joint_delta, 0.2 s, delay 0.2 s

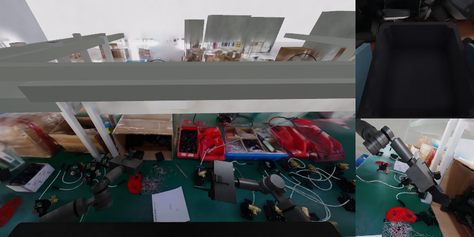R joints 105 -85 69 88 100 -62 79, 321 -87 270, 12 99 9, 94 -14 32, 74. L joints -91 -73 147 -100 41 48 -65, 515 247 137, 84 -22 -50, -25 -97 -1, 51. Torso joints 59. Base. Camera 71 -2 787, 78 0 -62, 0 -100 0

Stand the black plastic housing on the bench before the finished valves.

R500500500500500500500501 L498485508509457494558487 B500500500
